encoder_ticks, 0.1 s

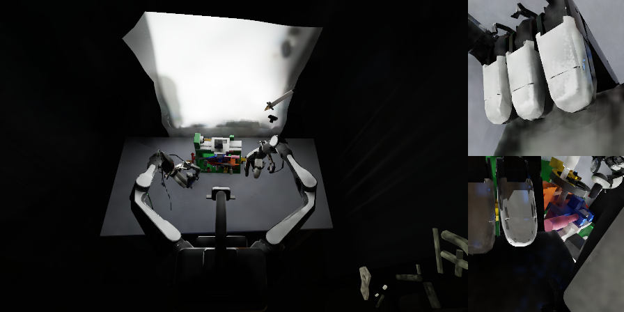R joints -17 -75 104 -141 63 110, 396 -150 133, -76 61 -21, -50 -34 80, 89, tips 34 133 70, 39 17 79, 26 76 4, 40 74 -8, 53 73 -26. L joints 38 -83 120 -63 87 -48, 460 139 71, 68 -56 -48, -70 -29 -65, 0, tips 37 -85 66, 35 -58 67, 20 -73 12, 33 -72 -2, 47 -71 -16. Camera -172 -18 1301, 51 -3 -86, -1 -100 2
1860,1197,3229,449,2767,3295,89,34,133,70,39,17,79,26,76,4,40,74,-8,53,73,-26,2477,1099,3409,1328,3036,1502,0,37,-85,66,35,-58,67,20,-73,12,33,-72,-2,47,-71,-16

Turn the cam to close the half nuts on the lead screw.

1860,1197,3229,449,2767,3295,94,34,133,70,39,17,79,26,76,4,40,74,-8,53,73,-26,2437,1063,3426,1362,3026,1467,0,37,-85,66,35,-58,67,20,-73,12,33,-72,-2,47,-71,-16
